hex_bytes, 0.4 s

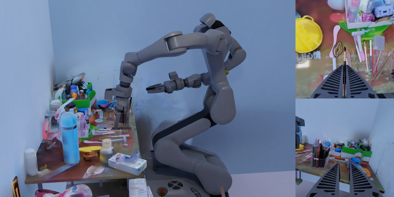R 8 695 2063, -97 13 -22, -24 -17 95, 29. L -174 760 1640, -22 98 0, -4 0 100, 5. Camera 838, 0 34 94, 100 0 0

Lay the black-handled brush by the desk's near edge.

800800800800800800C038FD9913B47318798FCFFF
